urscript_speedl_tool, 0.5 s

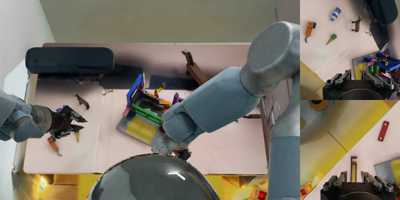R 79 1177 362, 0 100 1, -68 0 73, 34. L -196 1041 423, 41 86 30, 52 -48 71, 20. Camera 1215, 0 90 43, 100 0 0

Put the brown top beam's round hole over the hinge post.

speedl(in_tool([0.002, -0.002, 0.023, 0.00, 0.00, 0.01]), a=5) # right
rq_move(174) # right
speedl(in_tool([0.000, 0.000, 0.000, 0.00, 0.00, 0.00]), a=5) # left
rq_move(201) # left
